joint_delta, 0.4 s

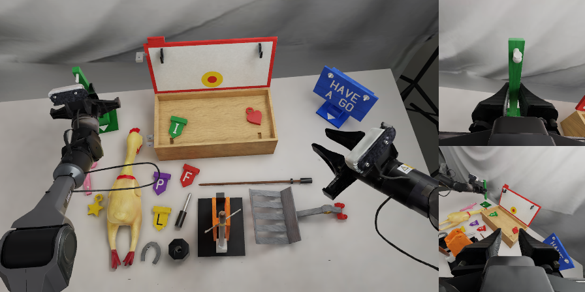R joints -4 70 -58 63 42 -85, 351 -188 339, 74 55 -40, 65 -75 16, 31. L joints 0 127 -87 -19 -20 15, 627 325 172, 96 11 -27, 12 -99 1, 16. Camera 94 30 899, 43 -4 -90, -9 -100 0

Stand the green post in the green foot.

R501503499498494501501 L504518493478479530484
